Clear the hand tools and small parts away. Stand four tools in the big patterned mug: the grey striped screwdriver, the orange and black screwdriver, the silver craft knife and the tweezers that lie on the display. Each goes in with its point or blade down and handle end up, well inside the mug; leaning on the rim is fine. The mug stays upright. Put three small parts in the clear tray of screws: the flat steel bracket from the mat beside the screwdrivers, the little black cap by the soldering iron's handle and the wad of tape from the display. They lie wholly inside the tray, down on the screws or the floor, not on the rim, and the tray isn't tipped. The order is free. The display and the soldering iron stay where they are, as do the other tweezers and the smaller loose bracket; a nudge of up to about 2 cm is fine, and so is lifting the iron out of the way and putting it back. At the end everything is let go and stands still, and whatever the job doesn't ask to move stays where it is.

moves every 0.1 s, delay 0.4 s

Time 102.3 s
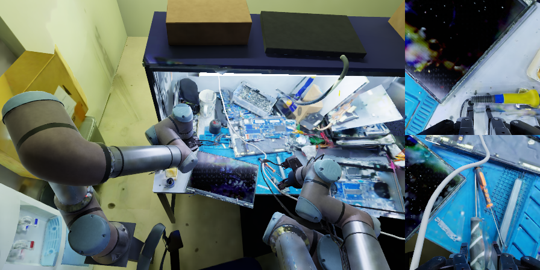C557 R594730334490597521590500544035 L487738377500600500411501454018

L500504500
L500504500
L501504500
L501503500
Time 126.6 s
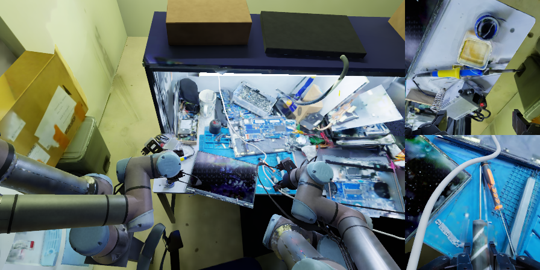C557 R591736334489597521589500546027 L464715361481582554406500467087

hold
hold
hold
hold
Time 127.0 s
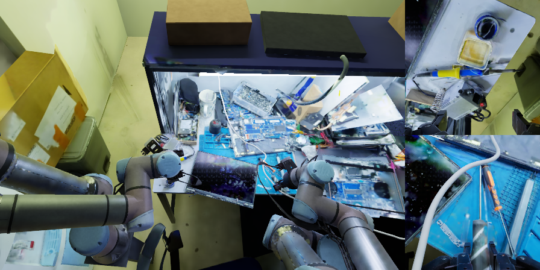C557 R591735334489597521589500546027 L464715361481582554406500467087

hold
R501500501501499500490
R501498506502497499490
R502494513504493498490
R503489522507488496490
R503482532510483493490
R503477542513477490490
R502471552516472488490
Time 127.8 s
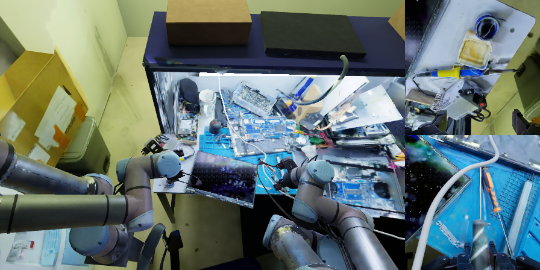C557 R591734335490597522589499547027 L464715361481582554406500467087

R501466561519468485490
R499461569521464482490
R495457576523461480490
R490453581525458477490
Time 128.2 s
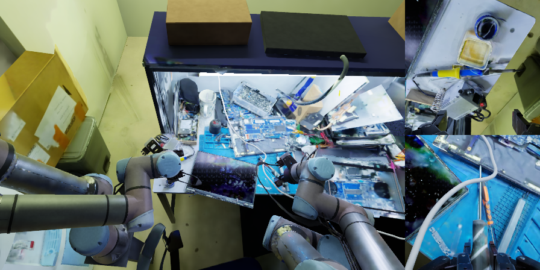C557 R592732341491596527583493555027 L464715361481582554406500467087

R485449585527456474490
R479446588529455472490
R472444589531454469490
R465442589533454467490
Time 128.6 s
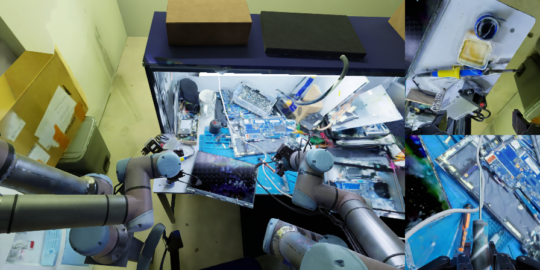C557 R593723356494592540563473573027 L464715361481582554406500467087

R458441587534454465490
R451441583535455463490
R444442577536457461490
R438444571538459460490
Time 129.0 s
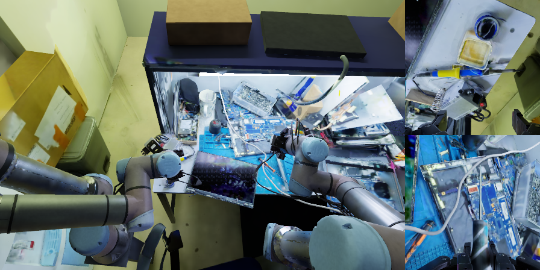C557 R589709379495580560519442579027 L464715361481582554406500467087

R433447563539461459490
R430450555540464459490
R428453546540468460490
R427457536540471461490
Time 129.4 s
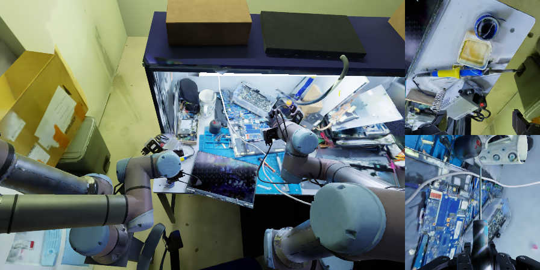C557 R579695400491562578471424558027 L464715361481582554406500467087

R427461527540474462490
R428466519539478464490
R430471511538481466490
R434475504537484469490
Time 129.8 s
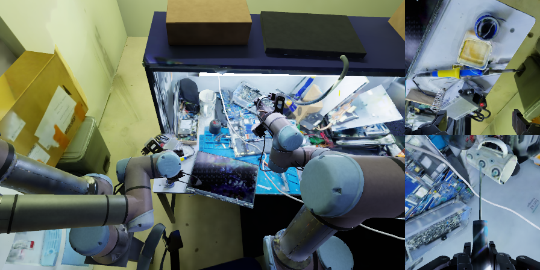C557 R563683414482539590433428518027 L464715361481582554406500467087

R439480498535487472490
R444483494532489475490
R450487491529491478490
R457490490526493481490
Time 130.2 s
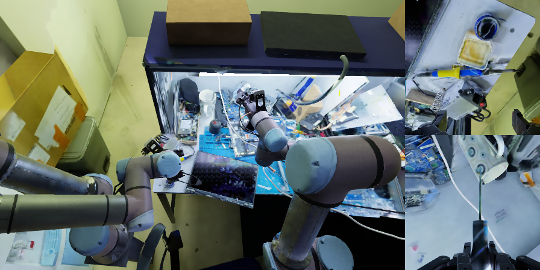C557 R546674420472516595413453483027 L464715361481582554406500467087

R464493489522495484490
R471495490517496488490
R479497492512498491490
R487498495508499495490
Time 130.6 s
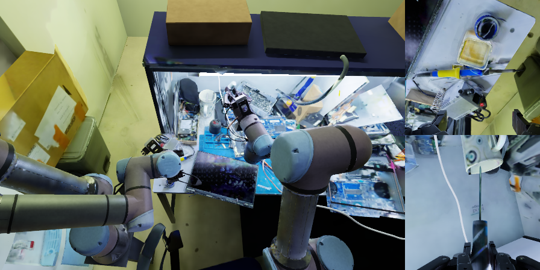C557 R534670420465500594409478466027 L464715361481582554406500467087

R493499497504499497490
R496500499
R498500499
hold
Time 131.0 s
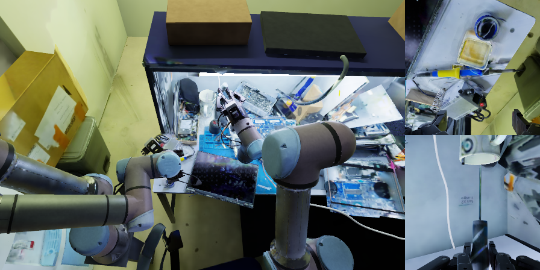C557 R525668418460488591409497460027 L464715361481582554406500467087

hold
hold
hold
hold
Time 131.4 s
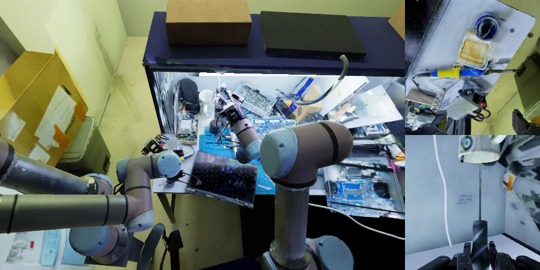C557 R524668417460486590409500459027 L464715361481582554406500467087

hold
R498501506
R495501511
R493502516
R492502518499500500490
R492503519498500499490
R491504520
R491505521497501499490
R491506520
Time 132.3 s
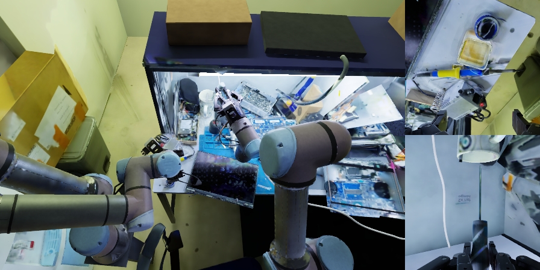C557 R522668419459486590409500459027 L464716361481582554406500467087

R491508519497501498490
R491510519496500498490
R491512519495500497490
R492512517495500497490
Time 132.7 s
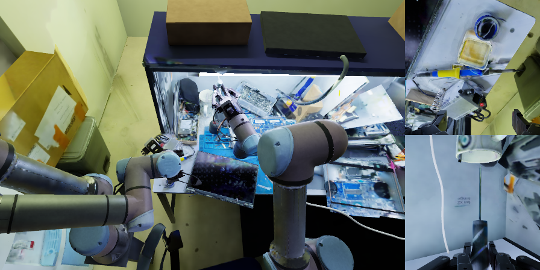C557 R520669424459488590409500459027 L464716361481582554406500467087

R493514516494500497490
R494516515494500497490
R494518514493500497490
R495518512493500497490
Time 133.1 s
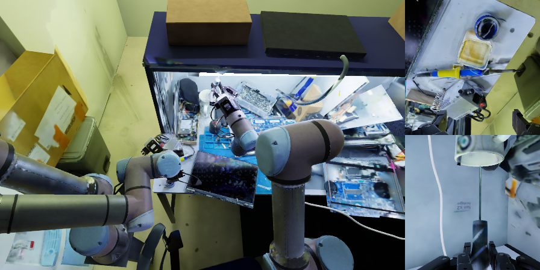C557 R518671428459491591409500459027 L464716361481582554406500467087

R495519512493500497490
R495520511493500496490
R496521511492500496490
R496520510493501496490
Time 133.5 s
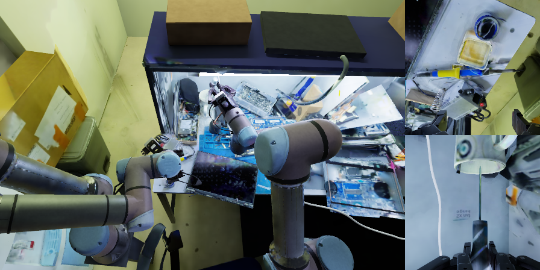C557 R517675432459498591409500459027 L464716361481582554406500467087

R496521510492501496490
R496521510492501496490
R496522510492500496490
R496520510493500496490
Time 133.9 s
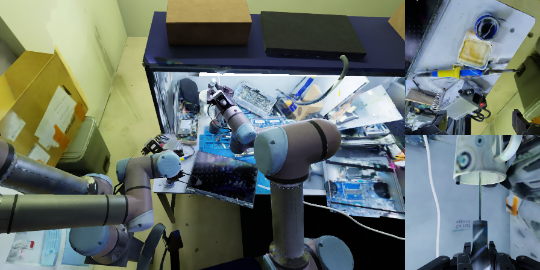C557 R515679435459504591409500459027 L464716361481582554406500467087

R496521510493500496490
R496521510493500497490
R496522510492500496490
R496520509493500497490
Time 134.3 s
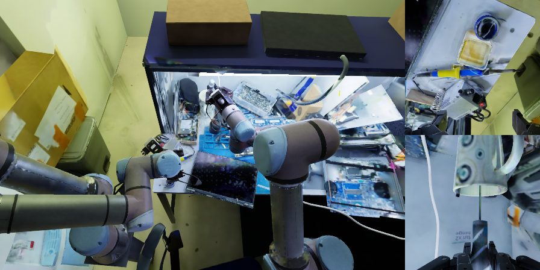C557 R515684437459511591409500459027 L464716361481582554406500467087

R496521509493500497490
R496521509493500497490
R496522510493500496490
R496520509493500496490
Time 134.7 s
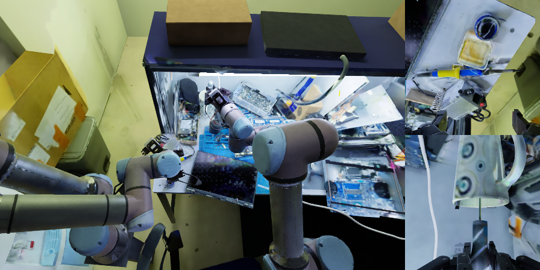C557 R513689439459518590409500459027 L464716361481582554406500467087

R496521510493500496490
R496521510493501496490
R496522510493501496490
R497521509493501497490
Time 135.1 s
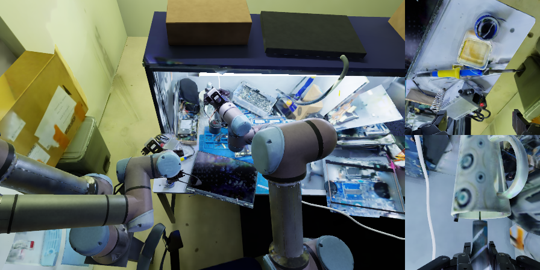C557 R512694442460525588409500459027 L464716361481582554406500467087

R498516506495500498514
R499510504497500499512
R499506502498500499512
R500503502499500499512
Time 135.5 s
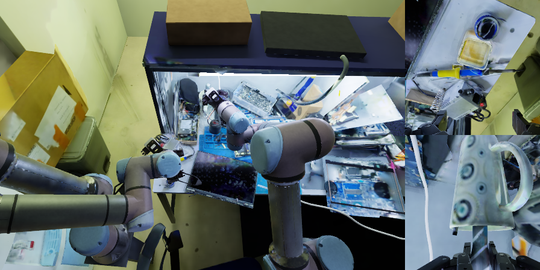C557 R511699444461531587409500459027 L464716361481582554406500467087

R500502501500500500507
hold
hold
hold
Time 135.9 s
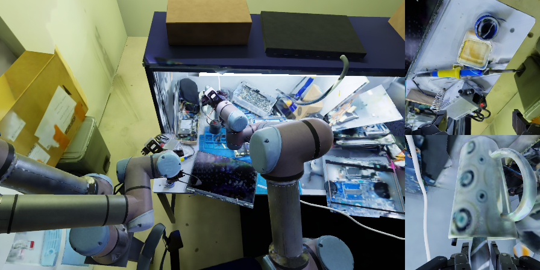C557 R511702445461535585409500459035 L464716361481582554406500467087

hold
hold
hold
hold
